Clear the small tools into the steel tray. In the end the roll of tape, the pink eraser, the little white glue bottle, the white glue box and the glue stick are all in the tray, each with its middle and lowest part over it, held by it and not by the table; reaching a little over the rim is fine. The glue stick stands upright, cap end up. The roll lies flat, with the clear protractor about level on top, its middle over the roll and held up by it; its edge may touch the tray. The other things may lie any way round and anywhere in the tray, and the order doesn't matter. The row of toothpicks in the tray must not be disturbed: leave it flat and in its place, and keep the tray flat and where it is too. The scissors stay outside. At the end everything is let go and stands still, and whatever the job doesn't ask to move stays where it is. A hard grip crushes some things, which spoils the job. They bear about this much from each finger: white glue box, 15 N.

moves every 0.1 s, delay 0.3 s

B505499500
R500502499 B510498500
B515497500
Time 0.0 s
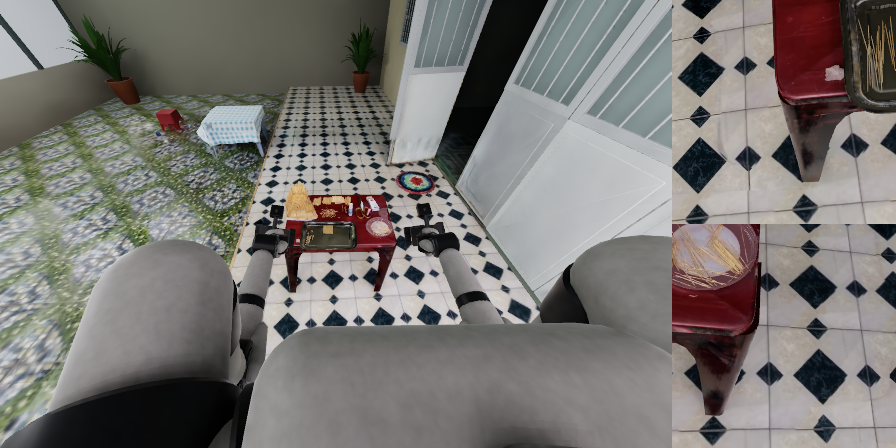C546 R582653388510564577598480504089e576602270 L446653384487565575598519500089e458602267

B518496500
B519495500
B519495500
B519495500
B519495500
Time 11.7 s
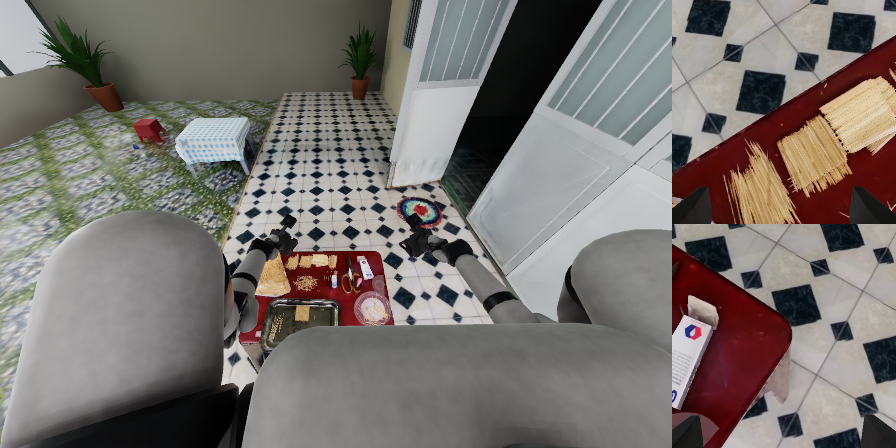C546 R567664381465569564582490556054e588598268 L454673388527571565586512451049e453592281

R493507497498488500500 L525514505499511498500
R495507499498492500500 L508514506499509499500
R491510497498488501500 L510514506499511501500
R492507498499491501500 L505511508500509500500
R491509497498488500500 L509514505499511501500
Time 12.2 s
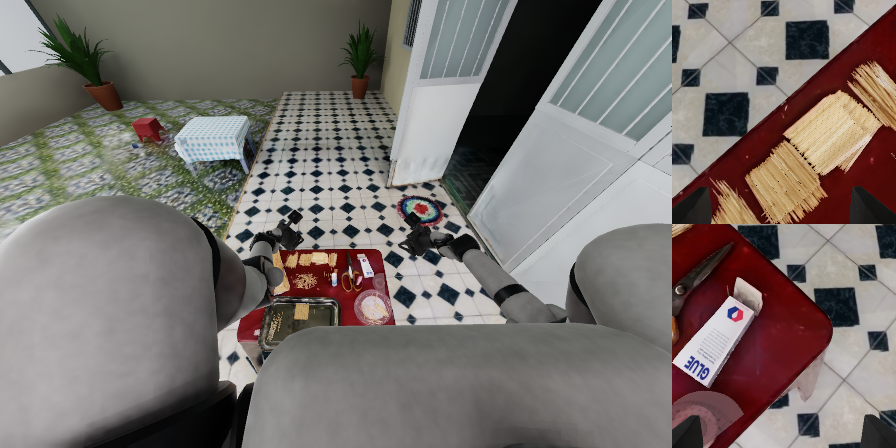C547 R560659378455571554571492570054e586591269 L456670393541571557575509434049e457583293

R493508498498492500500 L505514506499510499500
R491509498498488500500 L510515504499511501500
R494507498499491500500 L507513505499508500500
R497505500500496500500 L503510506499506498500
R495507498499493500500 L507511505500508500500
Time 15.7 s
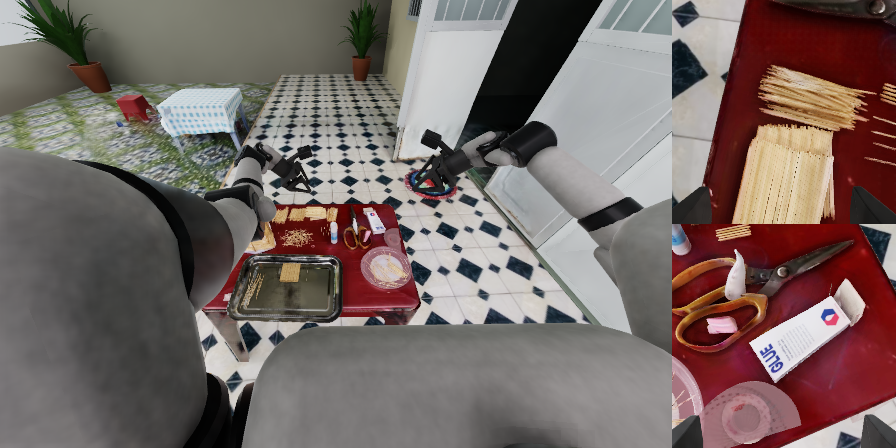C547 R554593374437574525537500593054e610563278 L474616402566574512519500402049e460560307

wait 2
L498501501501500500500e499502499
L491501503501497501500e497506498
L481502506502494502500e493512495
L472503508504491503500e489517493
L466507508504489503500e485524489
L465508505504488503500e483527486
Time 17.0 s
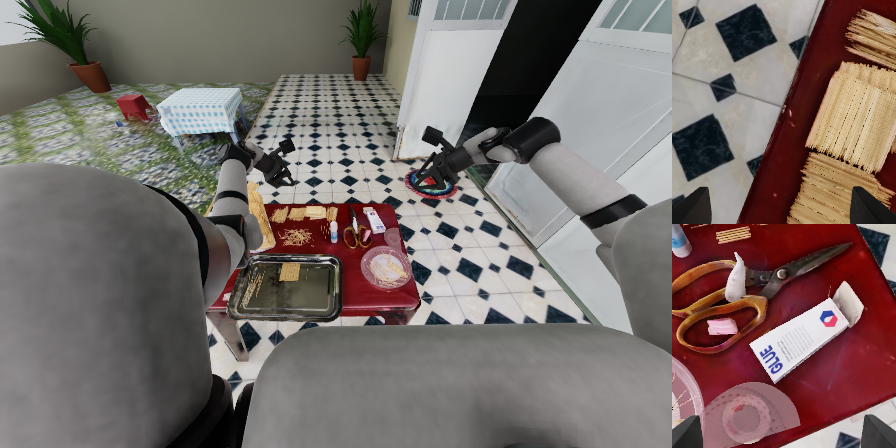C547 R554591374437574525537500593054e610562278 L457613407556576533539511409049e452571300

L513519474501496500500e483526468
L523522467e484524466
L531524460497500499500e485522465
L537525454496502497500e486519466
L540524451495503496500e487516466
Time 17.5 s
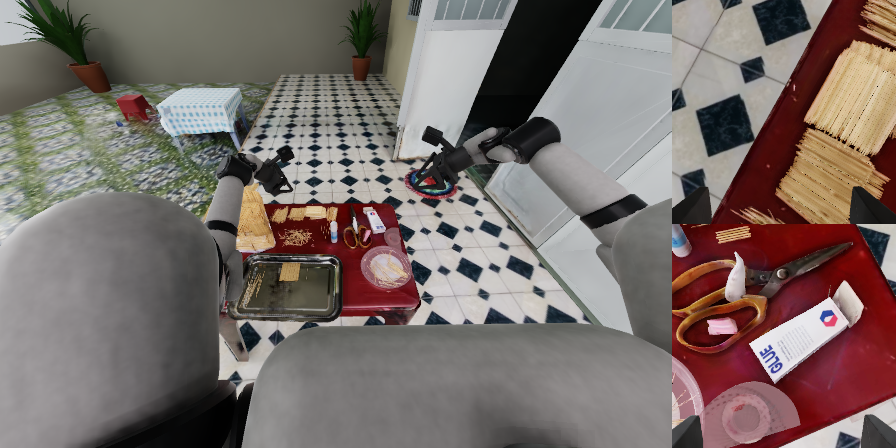C547 R554591374437574525537500593054e610562278 L457614401550575544549517415049e444583289

L540524448494503496500e489513468
L538522448493504497500e491510470
L535519451493504497500e493507474
L528515458494503497500e494505478
L521512467496502497500e496503483
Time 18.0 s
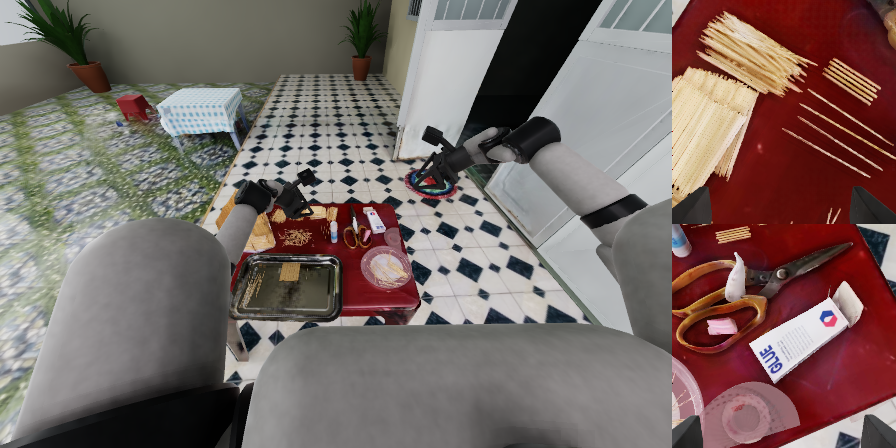C547 R554591374437574525537500593054e610562278 L478623378556574537547509412049e437593272

L513510479497501498500e498501489
L506508489e500500494
L503504495
L502503497
L502504497
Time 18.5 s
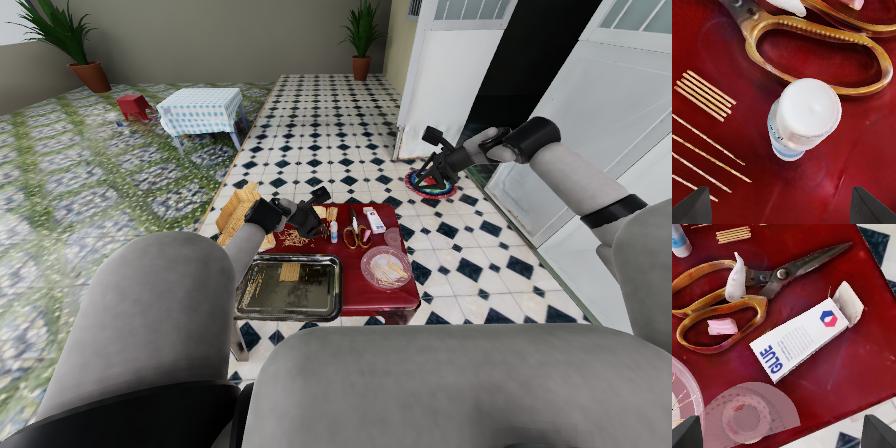C547 R554591374437574525537500593054e610562278 L488627363560574530544500410049e435595264

L502504497
L502504497
L502504497
L502503498
hold
hold
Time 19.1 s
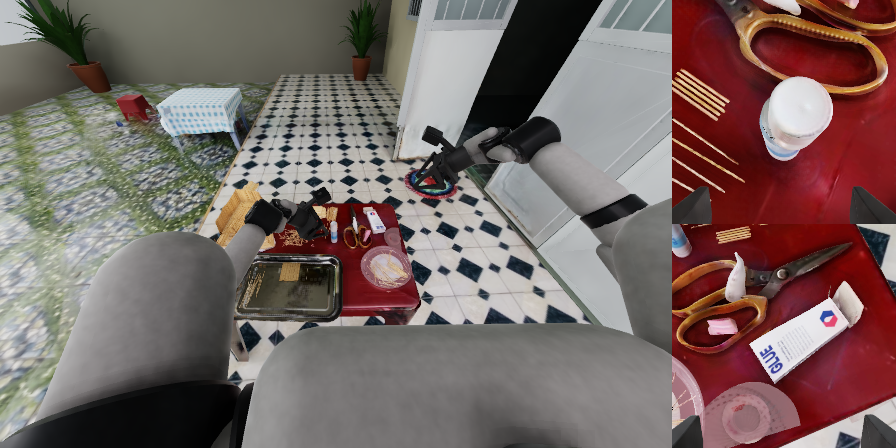C547 R554591374437574525537500593054e610562278 L489628362560574529544500410049e435595264

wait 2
L503504502
L507508504
L511514506
L513513508
L509507508
L507505507
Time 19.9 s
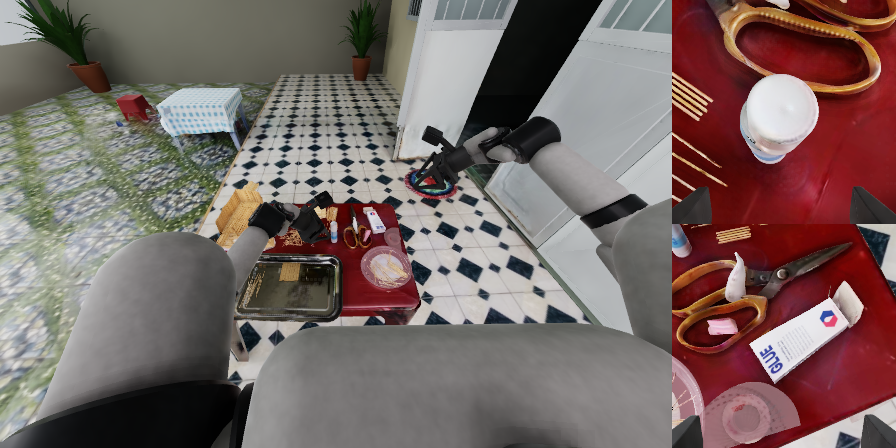C547 R554591374437574525537500593054e610562278 L491631362560575528544498410049e435596264

L506505508
L507506506
L506504505
L505503506
L505503506
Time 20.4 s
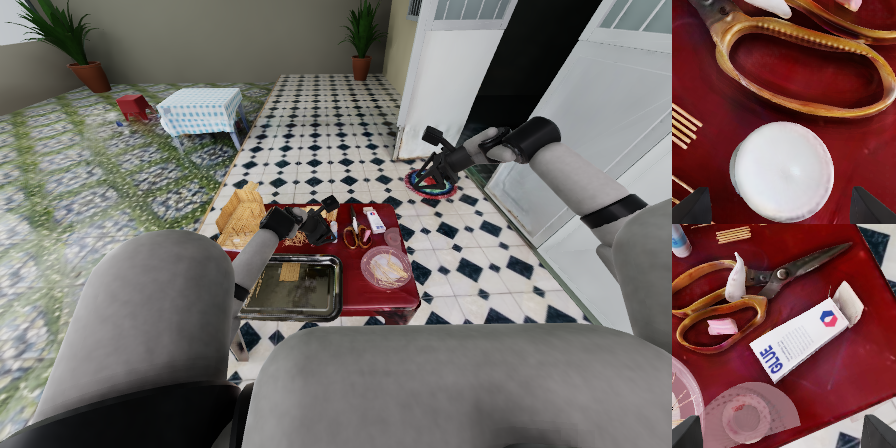C547 R554591374437574525537500593054e610562278 L495636364561574528544498410049e439597266

L505504505
L504503504
L502500504501501501478
L501498504501501501478
L500498504502501500482
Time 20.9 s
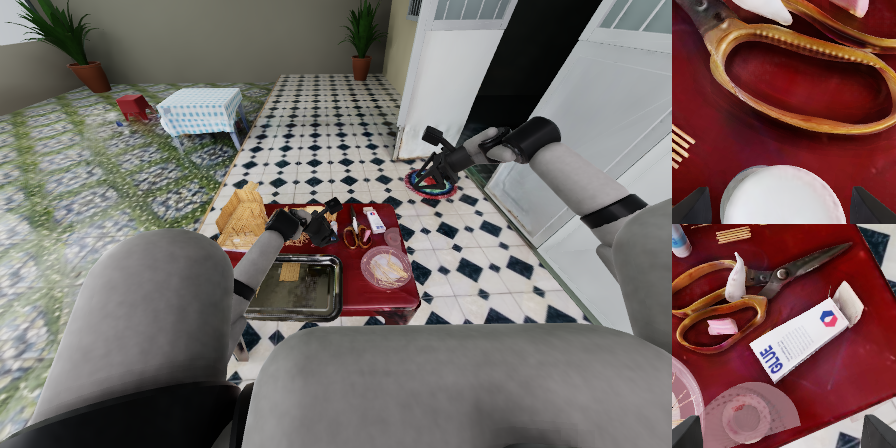C547 R554591374437574525537500593054e610562278 L497639365561574528544498410049e441598267

L500499502
L500499502501500500490
L499500501500500500493
L499500501500500500494
L500501500500500500495
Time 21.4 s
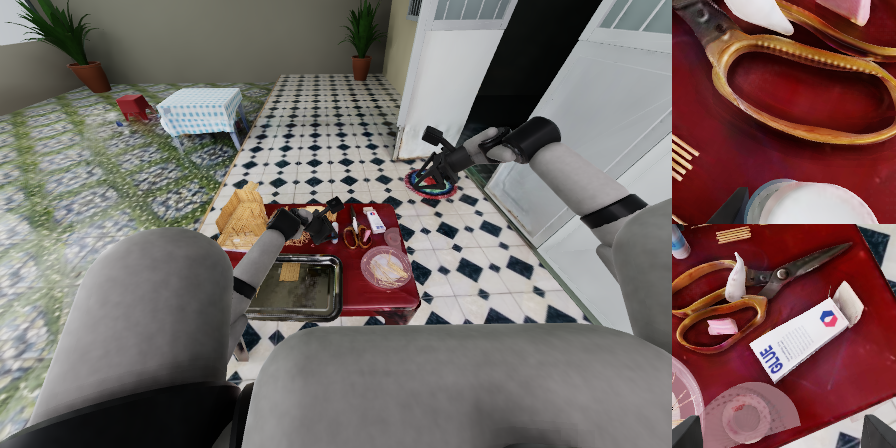C547 R554591374437574525537500593054e610562278 L498639366561574528543500410021e441597268

L500501500500500500495
L500501500500500500505
R499504501499502500500 L500494500
R497508502499504499500 L500487500
R493516504500510499500 L497475498
R487525504500515498500 L494465498
R486528503499515499500 L481474491
R487528502498514499500 L470487485
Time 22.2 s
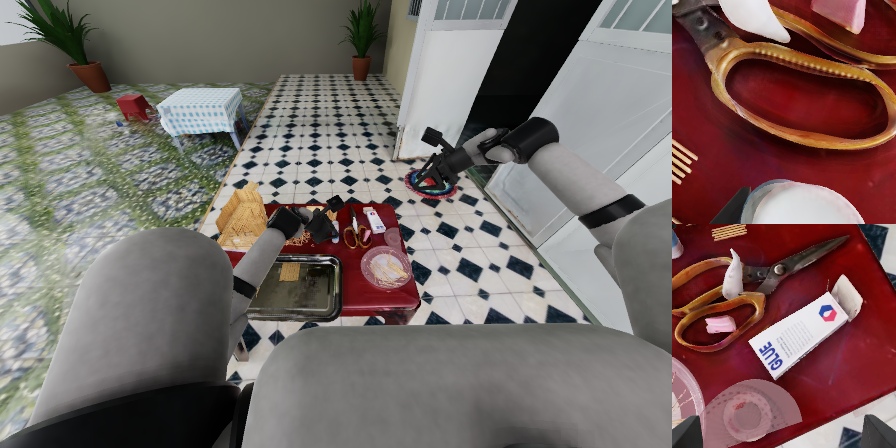C547 R554592375439574528542500591054e609564278 L498636365561574528543499410020e441597267

R490523504499513499500 L466500479
R489520503500512499500 L469507476
R490521503499512499500 L470504477
R489522502499512499500 L469503478499500500500
R492516502499508500500 L479505483
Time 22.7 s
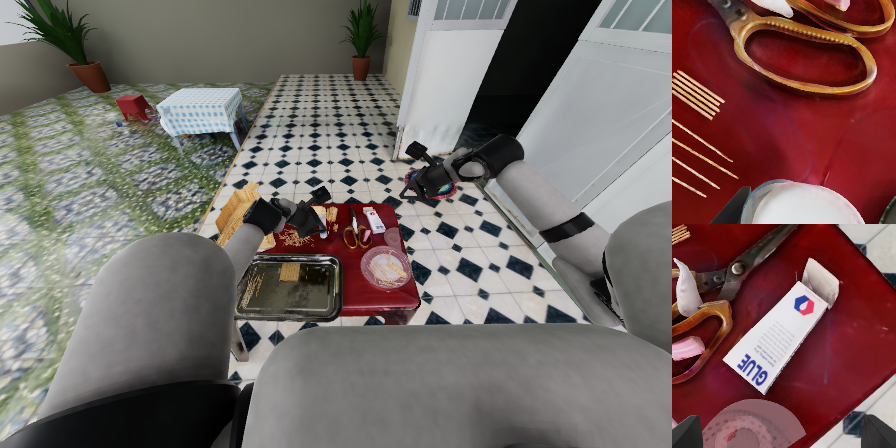C547 R549603377450577541563500578054e602574280 L487626360560574529544500410020e433595262

R492517501499508500500 L480505482
R494519503499511499500 L476502481
R491522503499512499500 L468503479
R492519501498509500500 L480505482
R493520502498509500500 L481505481
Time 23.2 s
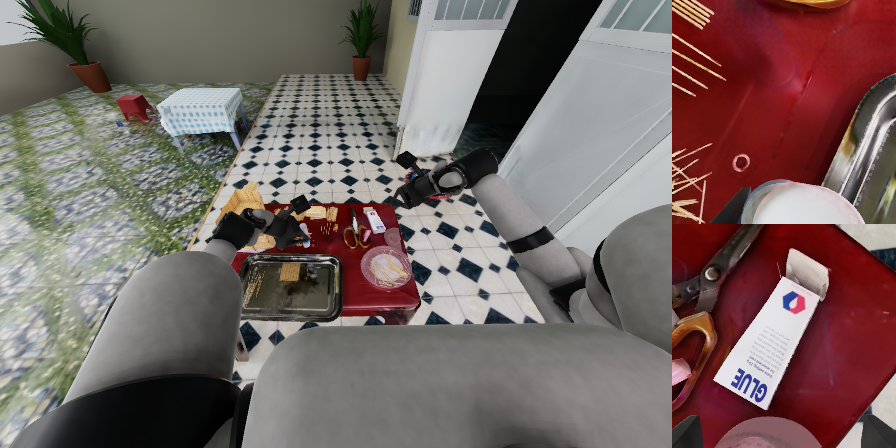C547 R545610378459578548576500565054e594584281 L474626352560574529544500410020e428595250

R495522503498512499500 L476502480500501500500e493496476
R492526502498513500500 L469503479e494496473
R494520500498509500500e481512499 L482505484
R492525502497512500500e473514500 L485511484
R492529504497516499500 L483513485
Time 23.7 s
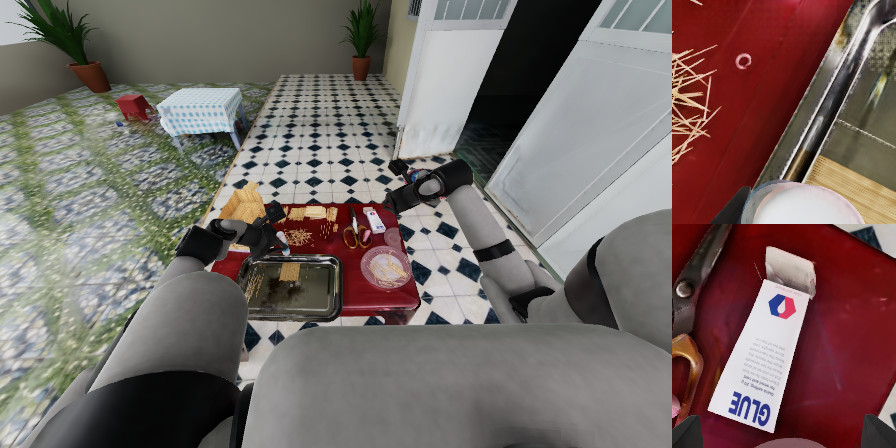C547 R542617380469578554586499550054e582593281 L459627344560574530545501411020e425594239

R490525502497512500500 L484513488
R492524500497508501500 L496513493
R497521504498507499500 L501512498
R496518506499507500500 L501512500
R497518503499506500500 L501511500
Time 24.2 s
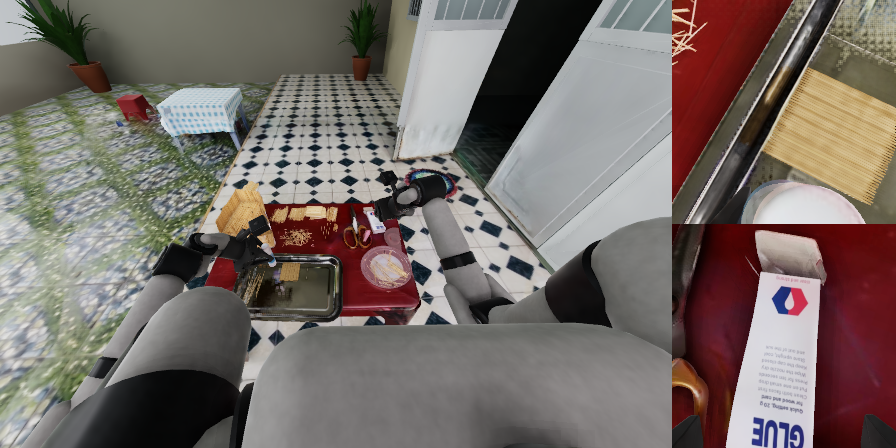C547 R537628381480581556594501533054e567600280 L451631337559575529544500410020e426594232

R499514502499505500500 L501507500
R500512502499503499500 L501505500
R501511504 L502505500
R502511504 L501506500
R501511503499502499500 L501506500
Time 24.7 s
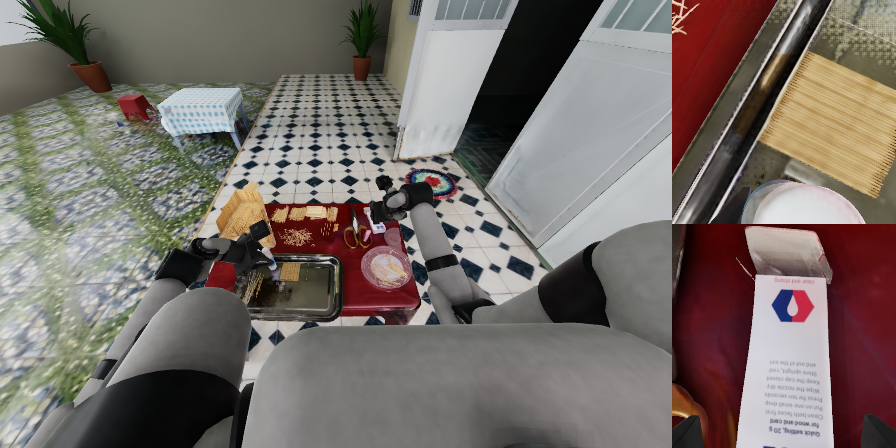C547 R535633383485581556597501525054e560601280 L451635337560575529544500410020e426594232

R500509503 L501505500e496497499
R501506503 L501503500501499500514e496497499
R503504502 L502501499
R503503501 L502501499500500499522
R503504501 L502500499500501499514
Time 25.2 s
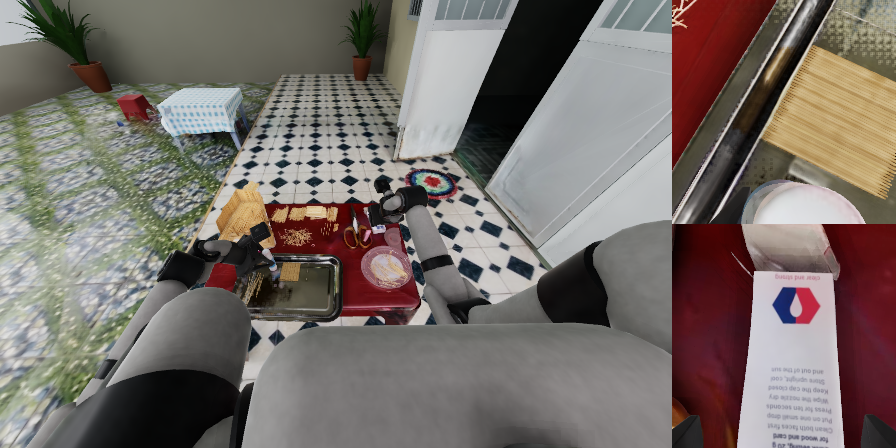C547 R534637384485582556597501523054e559601281 L450637337559575530545500411022e426594232

R503504501 L501500500500501500508
R503503501
Re495502499
Re495502499
R497501499
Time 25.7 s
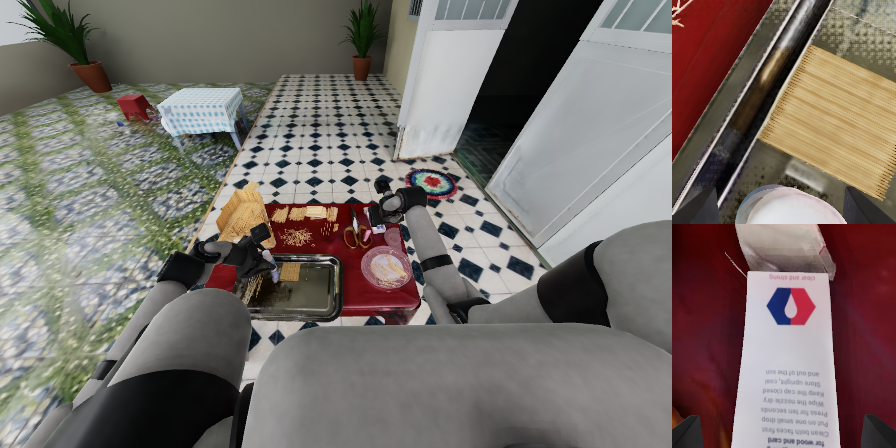C547 R535638384486582556597501523054e559601281 L451637337560574530545500411044e425594231

R497502498
R499502498
R500501499
hold
hold
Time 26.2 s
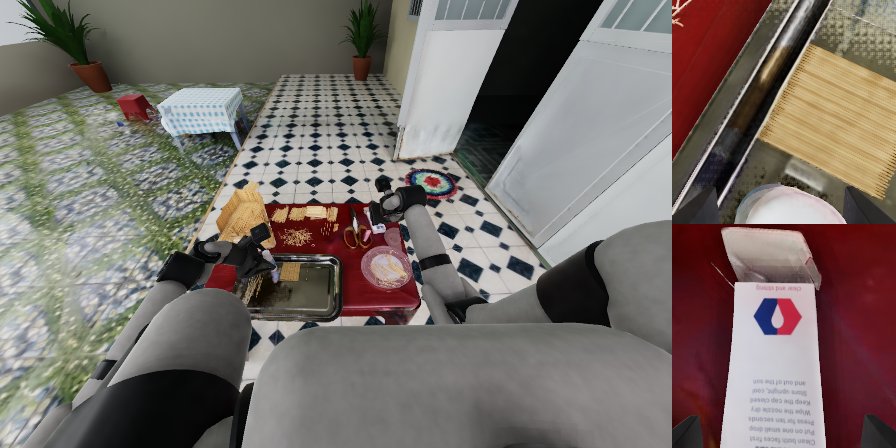C547 R536637385488582557598500522054e558601281 L451637337560574530545500410044e425593231

hold
hold
R499503503 L496495498
R498507505 L492490496
R498514507 L484480494
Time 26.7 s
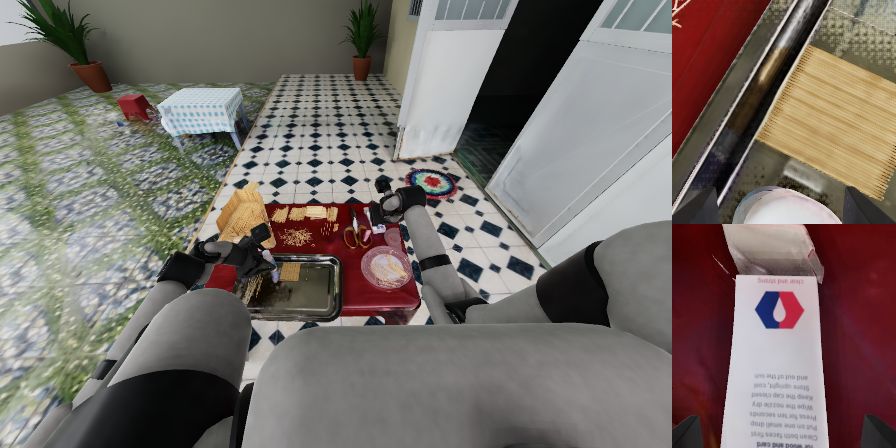C547 R536638385487582556598500522054e558601281 L451637337560574530544500410044e425593231

R498518508 L480474493
R499513508 L484479494
R500509507 L490479500
R501509507 L492473505
R501510506 L490466510e486486512
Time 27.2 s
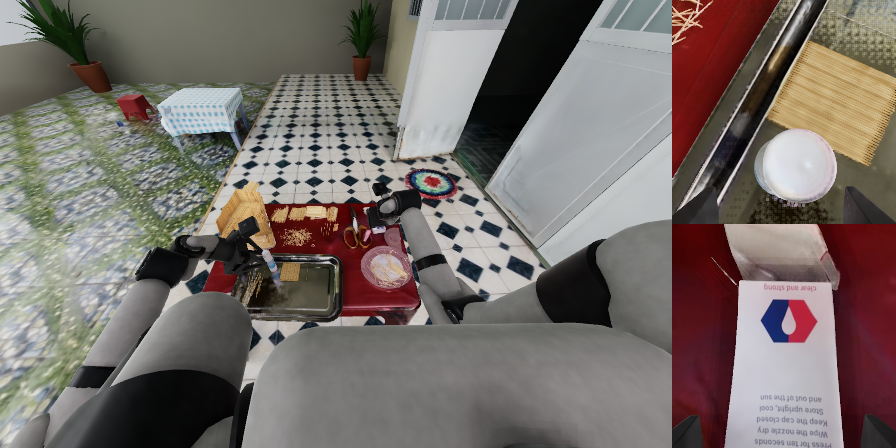C547 R534642387487582556597500522054e556600282 L446628335560574530544501410044e424592230

R501508505 L493465520e482481520
R501506504 L496472525
R501504504 L497474528
R501504502 L498489531
R502503502 L497502536
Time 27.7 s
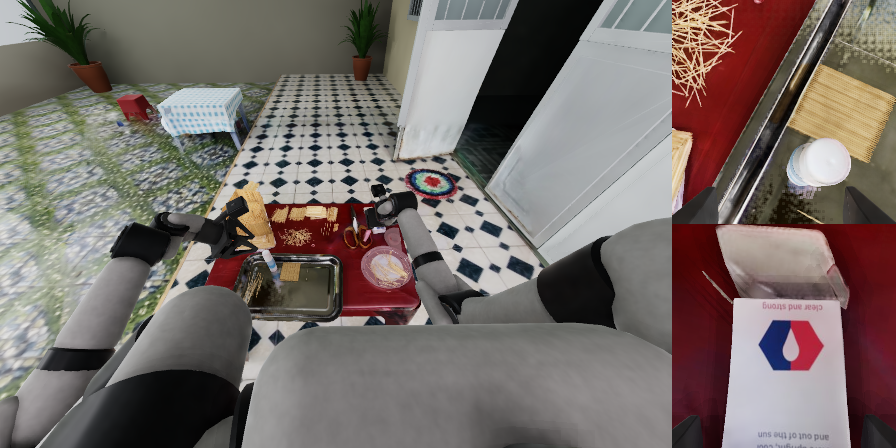C547 R534646389487582556597500522054e556599284 L443615339561574529543500410044e419587235

R502503501 L497507531e494486527
R502503501 L495508525e497491521
R502503501 L495509521
R502503501 L497512516
R501502500 L498510513
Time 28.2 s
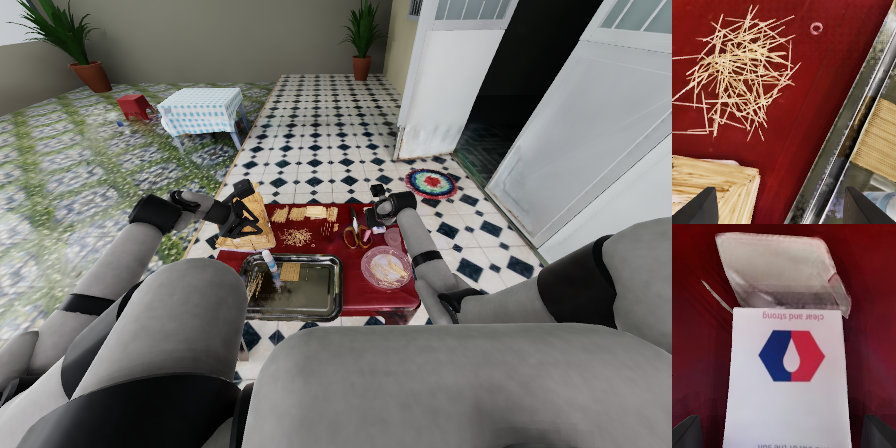C547 R533646390487582556597500522054e555599284 L443615353561574528544498410044e415581248

L499508511
L498505511
L498502507
L498502506
L498504507
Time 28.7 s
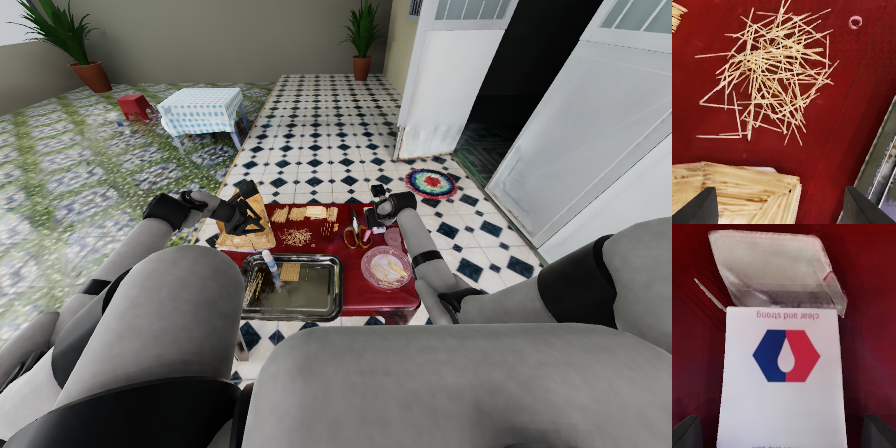C547 R534646390487582556598500522054e555598284 L442620359560574528544499410044e416579254

L499506507
L499506506
L499504506
R500501500500501500490 L498501504
R500501500500501500490 L499500503
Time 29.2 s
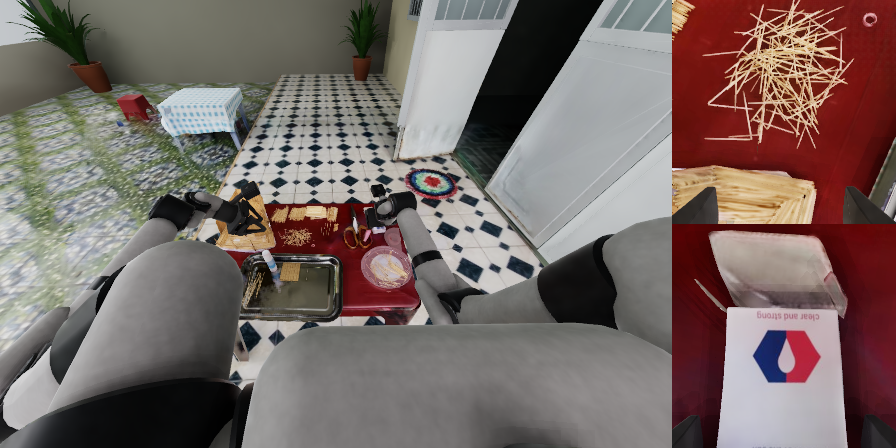C547 R534646390487582556598500522054e555598284 L442622361560574529544499410044e417580256

R500501500500500500494 L499499503
R502501500 L499499503
L498500502
R501502499 L498501502
R500502499500500500495
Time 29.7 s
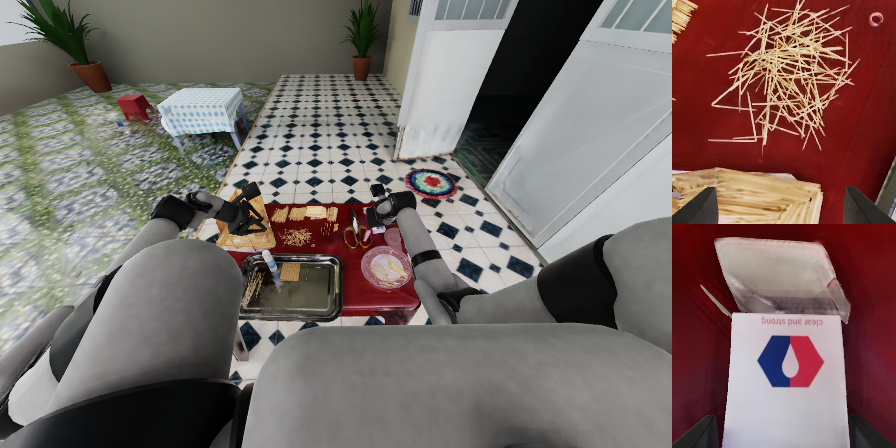C547 R533646390487582556598501522044e555598285 L442623362560574529544499410044e417580257

R500501500500500500495
hold
hold
hold
hold
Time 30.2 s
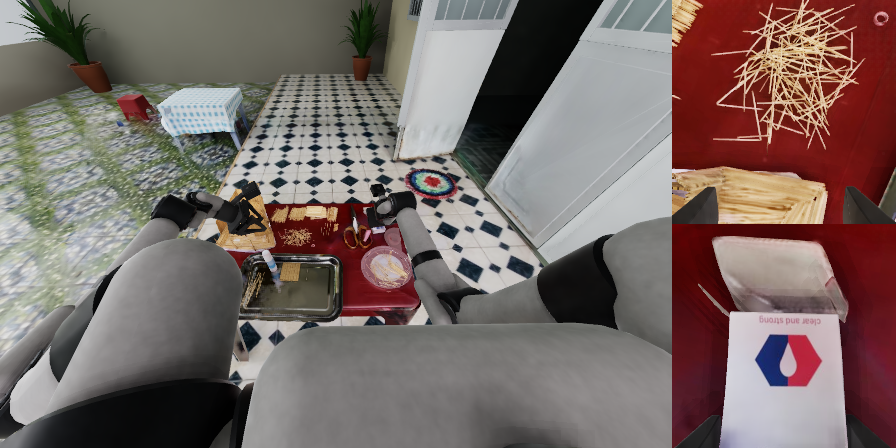C547 R533646390487582556598501522040e555598285 L442623362560574529544500410044e417580257

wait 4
R500494500
R500488500
R499472498
R497456499501498500500
R489448491502491501500
R482451481502485501500
R479469473501483500500
R481483471500485500500
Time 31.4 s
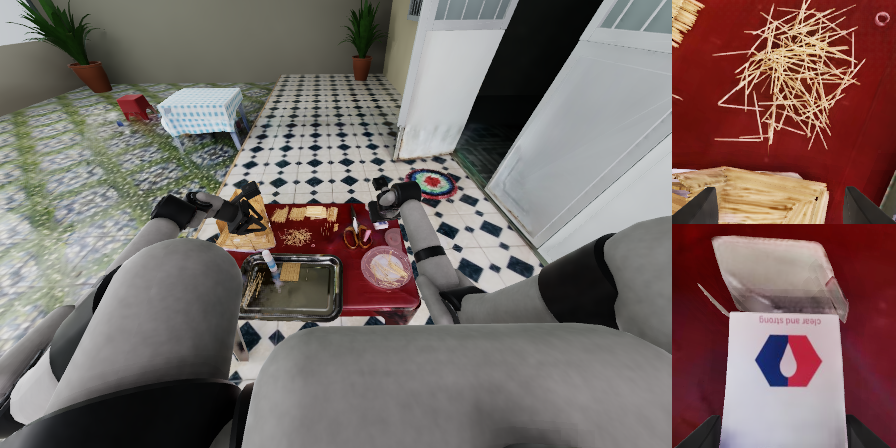C547 R534636388486583555597500524040e557598285 L442623362560574530544500410044e417580257

R481491472500486500500
R480493471500487500500
R478496468500486500500
R477497468500486501500
R479498468499486501500
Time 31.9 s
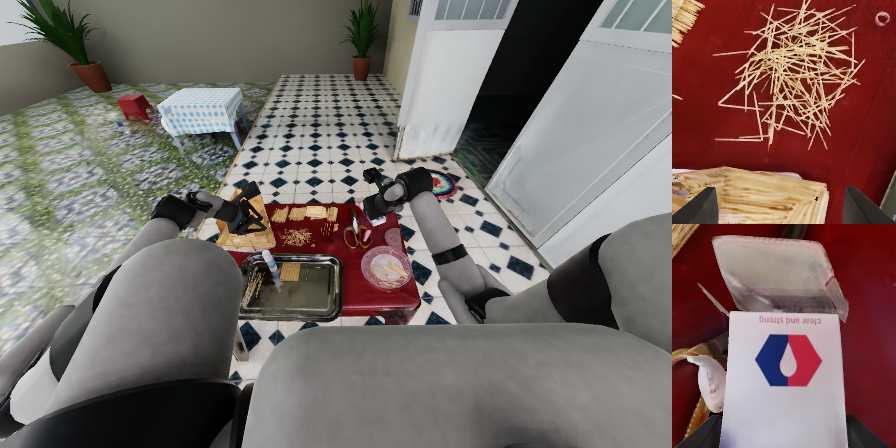C547 R524623376473581551588499547040e568597282 L442623362560574530544500410044e417580257

R478498467499486501500e521495495
R476498466500486500500
R487498482501492499500
R487495484502492500500
R482495476502489501500
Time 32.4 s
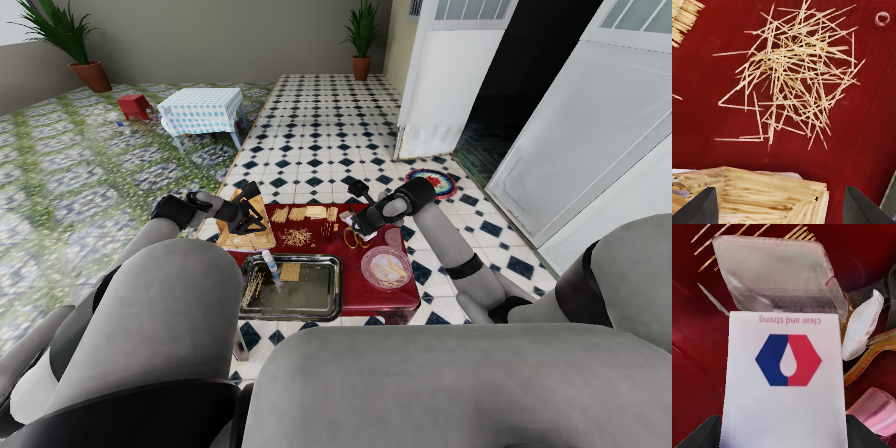C547 R513623359461582541574502567040e576597279 L442623362560574530544500410044e417580257

R476496467501485501500
R484497479500491501500e514489503
R486496481501491501500e514487506
R483496477502489500500
R479500468500486499500
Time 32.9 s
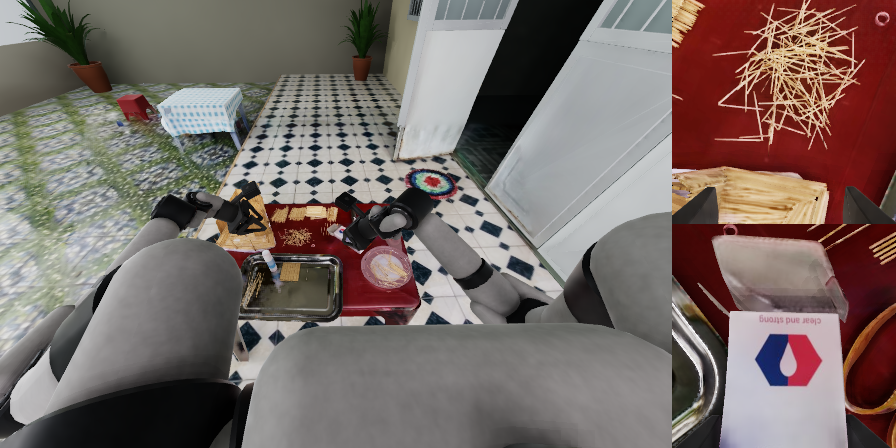C547 R505623347454582534561501579040e582594277 L442623362560574530544500410044e417580257

R485497480500491501500
R486495483501491501500e509485508
R482498476501488500500e510481510
R478500468500486500500
R482505473501487500500
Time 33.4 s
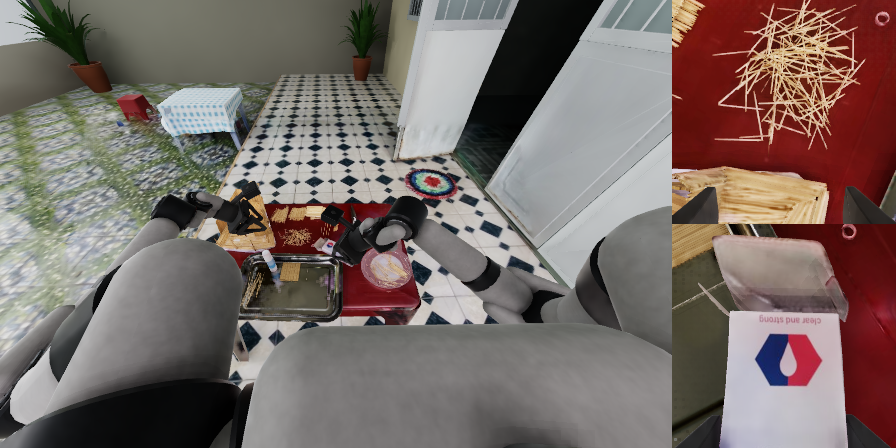C547 R498623336449582526547501588040e586589279 L442623362560574530544500410044e417580257

R481509471500486500500
R482508474500487500500
R485514479501487500500e500485511
R485521479500486500500e499486511
R489523483500488499500
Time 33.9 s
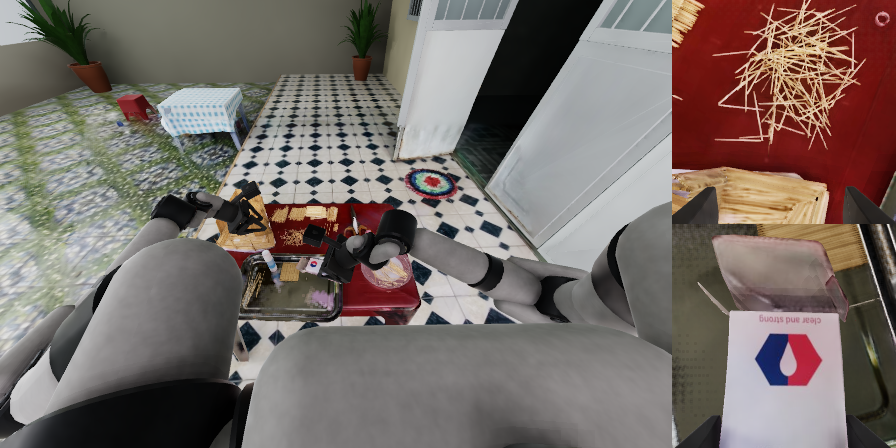C547 R489624322444581515527501596040e589583282 L442623362560574530544500410044e417580257

R492522490501492499500
R491518490500493500500
R494518492499495500500
R496510496
R497508497
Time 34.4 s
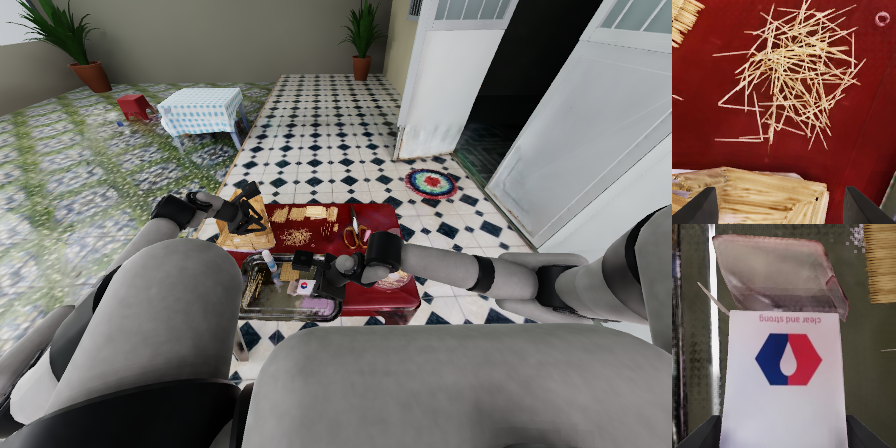C547 R483635313442582504507500600040e588578286 L442623362560574530544500410044e417580257

R497509496
R498512496
R498510495
R497508496
R498505496
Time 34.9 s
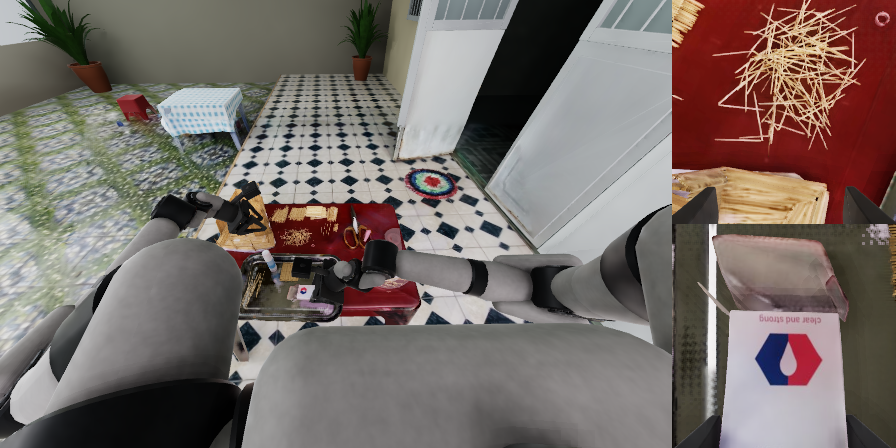C547 R482640313443582503504499600040e587579286 L442623362560574530544500410044e417580257

R498506496
R498507496
R498507496
R497503495
R496500496
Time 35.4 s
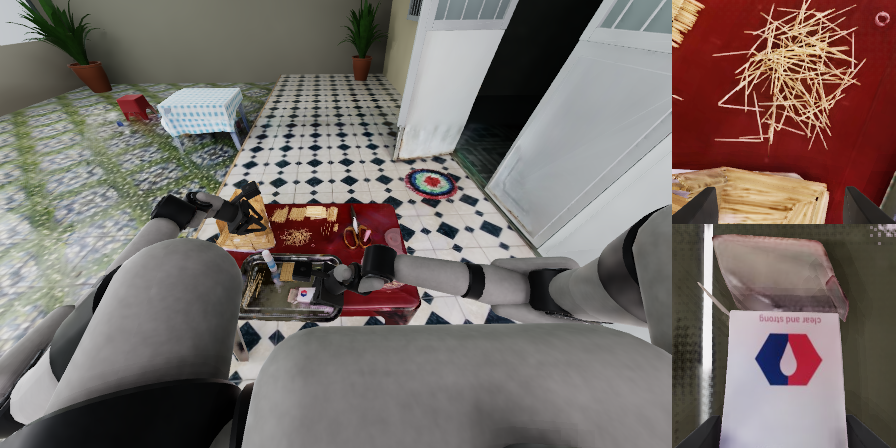C547 R482644313442582503504499600040e586580285 L442623362560574530544500410044e417580257

R497500496500499501516
R498500497500499501516
R499500497499499500510
R499499498
hold
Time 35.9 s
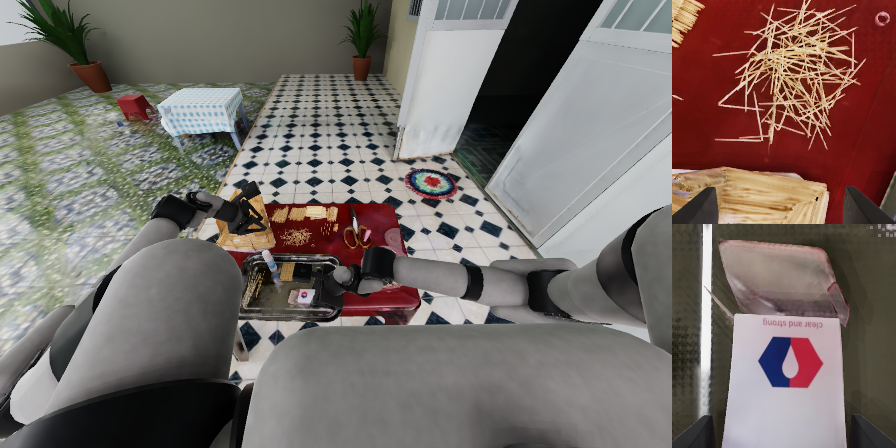C547 R482645312442582503504499600050e586580285 L442623362560574530544500410044e417580257

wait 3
R504495500
R508489500
R520478507500500500484
R530472515501500500484
R533478527502501499491
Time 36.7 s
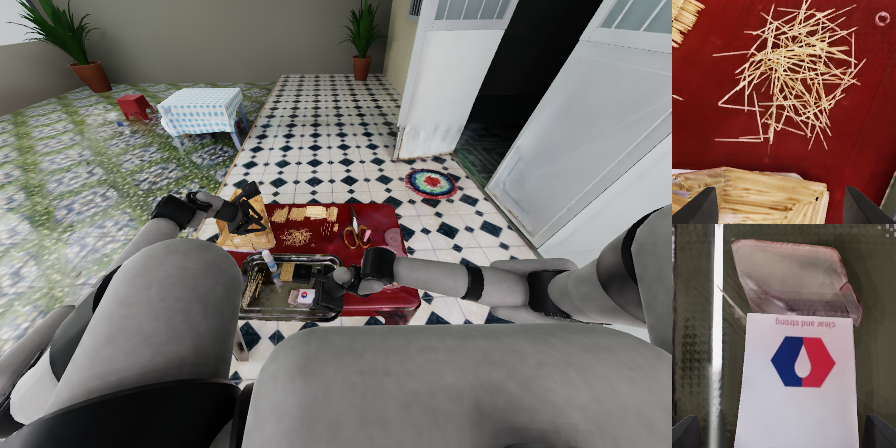C547 R482644311442582502503500600055e587579285 L442623362560574530544500410044e417580257

R529487531
R525492530500500499500
R518495522
R520498525501501498500
R521497526
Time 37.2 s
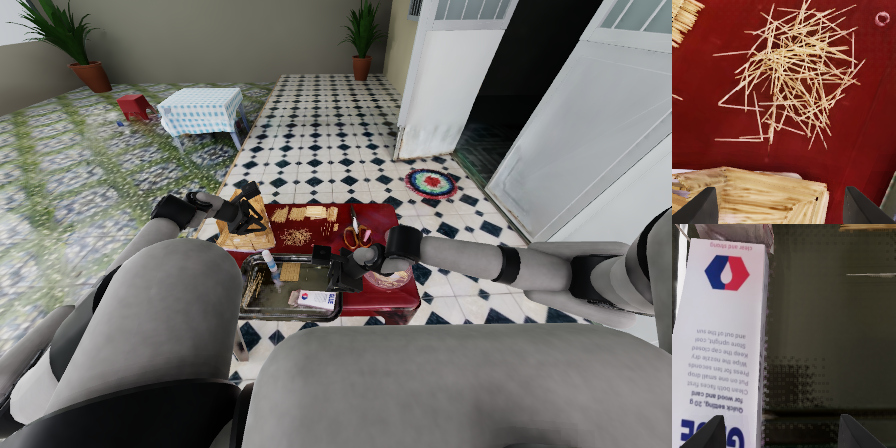C547 R494635319443582501502501600038e596569285 L442623362560574530544500410044e417580257

R527497534501501498500
R521497526
R518497523
R520496527500500499500
R527496535
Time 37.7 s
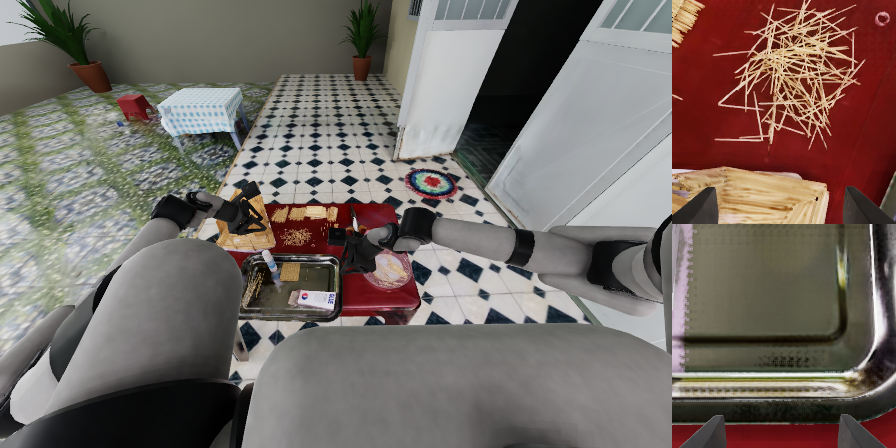C547 R503633331444583501502500600038e599563286 L442623362560574530544500410044e417580257

R521495527
R519496524501500499500
R521497527
R527495535502500498500
R518494526
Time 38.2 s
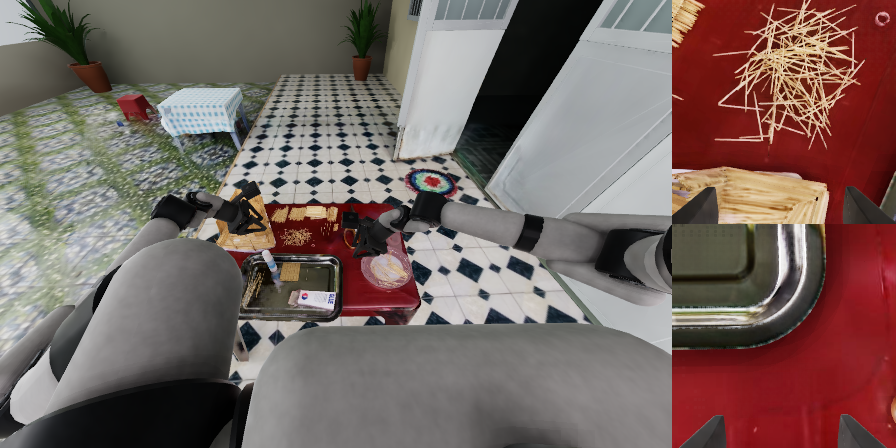C547 R511631342445584501503500600038e600559287 L442623362560574530544500410044e417580257

R516495523
R518495526500500499500
R524495532
R518494526
R511498520
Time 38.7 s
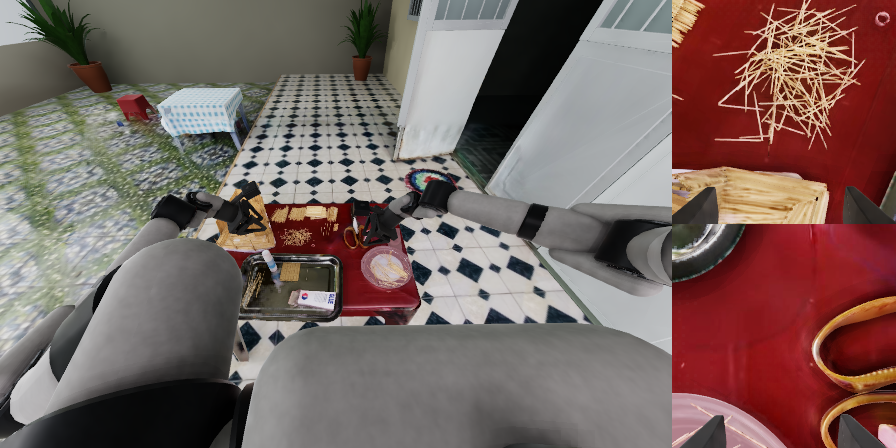C547 R521630354447585499501501600038e599557289 L442623362560574530544500410044e417580257

R509501517501499499500
R510502518
R507500515
R505499513
R504499510
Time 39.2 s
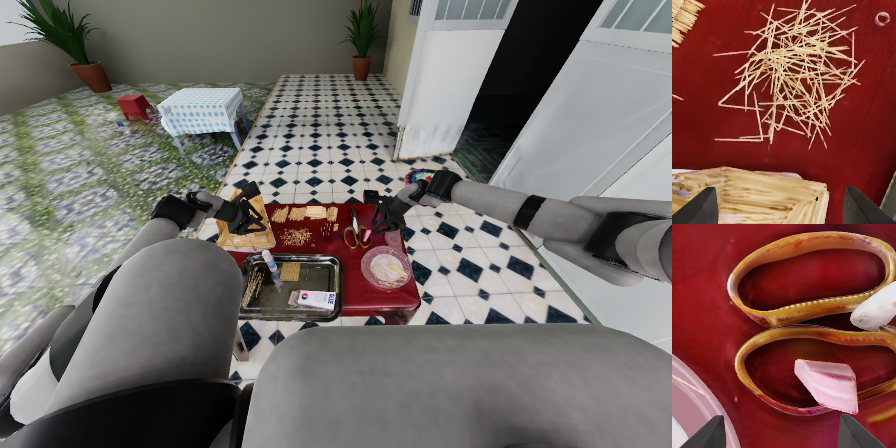C547 R528630363449586500501501600038e597556291 L442623362560574530544500410044e417580257

R502502508
R500504506
R498505505
R498505505
R499505504
